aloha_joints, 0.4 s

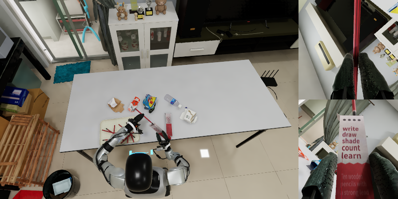R joints -17 -23 43 46 -42 -45 -69, 306 -100 115, 77 40 51, -6 -74 67, 42. L joints -50 56 -37 -16 66 -12 -18, 376 24 262, 72 -69 -3, 48 54 -69, 5. Camera -101 -13 1185, 54 -2 -84, -3 -100 0
[-0.881, 0.975, -0.637, -0.271, 1.149, -0.213, -0.312, 0.07, -0.293, -0.397, 0.751, 0.804, -0.727, -0.786, -1.211, 0.57]

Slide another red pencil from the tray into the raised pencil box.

[-0.773, 0.833, -0.753, -0.329, 1.360, -0.082, -0.356, 0.00, -0.293, -0.397, 0.751, 0.804, -0.727, -0.785, -1.211, 0.00]
